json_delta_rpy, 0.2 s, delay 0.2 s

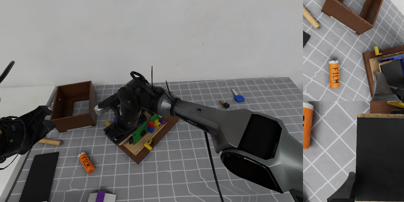R 307 142 104, 8 26 -96, 74 -66 -12, 84. L 224 298 263, 64 -5 -77, 49 -74 46, 23. Camera 11 38 597, 66 2 -75, 0 -100 -3

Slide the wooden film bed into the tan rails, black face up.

{"right": {"position": {"x": 1.4, "y": -1.3, "z": -0.4}, "grip": 0.43}, "left": {"grip": 0.22}}
